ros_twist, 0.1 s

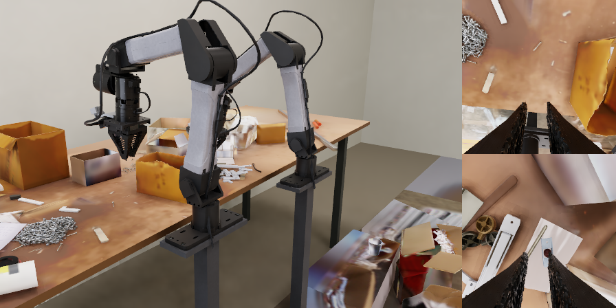R 345 -169 54, 18 13 -98, 91 -39 11, 27. L 250 248 156, 8 2 -100, 16 -99 -1, 26. Camera -580 854 454, 60 -74 -29, -78 -63 0

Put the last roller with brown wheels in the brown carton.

right_twist: {linear: {x: 0.007, y: -0.030, z: -0.008}, angular: {x: 0.00, y: -0.03, z: -0.05}}
right_gripper: {position: 0.026}
left_twist: {linear: {x: 0.000, y: 0.000, z: 0.000}, angular: {x: 0.00, y: 0.00, z: 0.00}}
left_gripper: {position: 0.026}
